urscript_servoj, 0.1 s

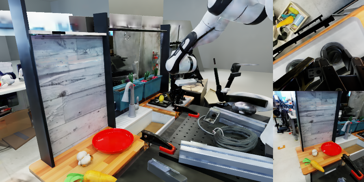R joints -55 68 14 -76 -23 141 -1, 509 -477 34, -2 0 -100, 49 87 -1, 32. Camera 107 522 440, 56 -78 -29, -81 -58 0
servoj([-0.9563, 1.1946, 0.2510, -1.3263, -0.4009, 2.4628, -0.0249])
rq_move(161)

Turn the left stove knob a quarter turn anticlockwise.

servoj([-1.0357, 1.2415, 0.3535, -1.2906, -0.5434, 2.4391, -0.6009])
rq_move(255)
